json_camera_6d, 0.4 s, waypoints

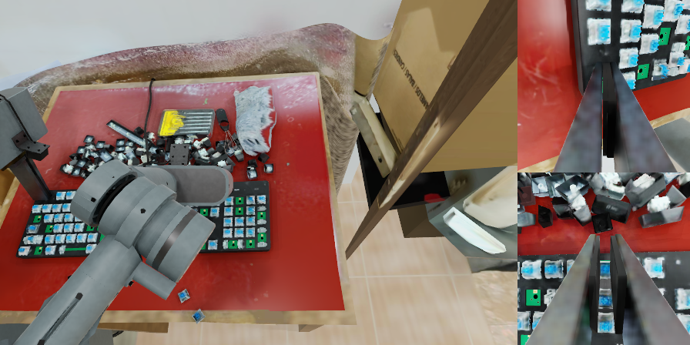R -116 16 534, 0 0 100, 100 0 0, 7. L -408 38 562, 8 81 58, -3 58 -81, 0. Camera 505, -8 -49 -87
{"right": {"position": [-0.116, 0.016, 0.534], "rotation": [0.003, -1.000, 0.001, 1.000, 0.003, 0.001], "gripper": 0.007}, "left": {"position": [-0.408, 0.038, 0.562], "rotation": [0.996, -0.044, -0.071, -0.033, 0.580, -0.814], "gripper": 0.000}}

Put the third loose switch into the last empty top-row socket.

{"right": {"position": [-0.117, 0.017, 0.536], "rotation": [-0.005, -1.000, 0.010, 1.000, -0.005, -0.009], "gripper": 0.003}, "left": {"position": [-0.408, 0.038, 0.562], "rotation": [0.997, -0.043, -0.071, -0.033, 0.579, -0.814], "gripper": 0.000}}
